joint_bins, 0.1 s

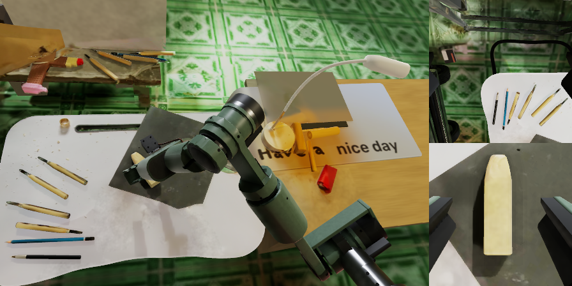R joints 147 -87 -108 -84 27 102 14, 553 -84 74, 40 23 -88, 50 -87 0, 55. L joints -13 108 -139 -94 104 143 -20, 406 422 327, 1 -1 -100, 100 -1 1, 75. Camera 251 -90 703, 47 -22 -86, -16 -97 16

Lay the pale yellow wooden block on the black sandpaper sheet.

129 127 134 121 127 137 126 190 128 128 128 128 128 128 128 255
